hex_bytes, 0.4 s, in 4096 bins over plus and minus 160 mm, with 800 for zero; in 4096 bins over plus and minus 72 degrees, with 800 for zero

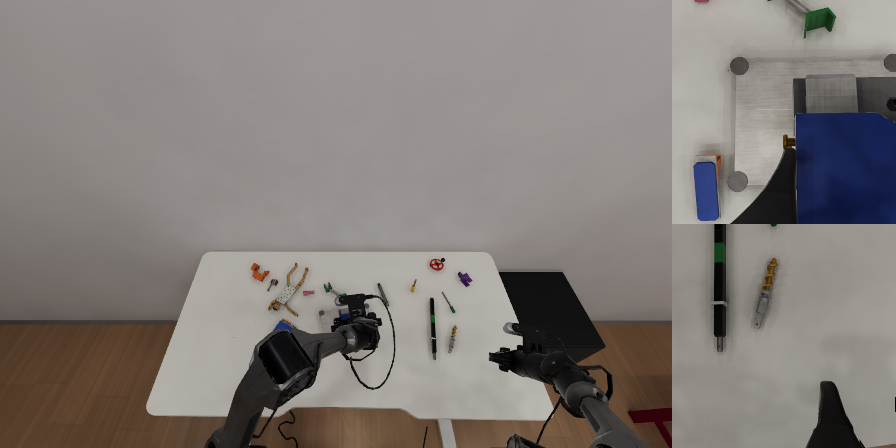R 436 835 264, 0 91 41, 98 8 -18, 35. L 39 892 392, -8 86 50, 99 1 15, 74. Camera 1019, -1 75 67, 100 2 0

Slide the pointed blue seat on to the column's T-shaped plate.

800800800800800800A3386D8138407FD7FF8074E1
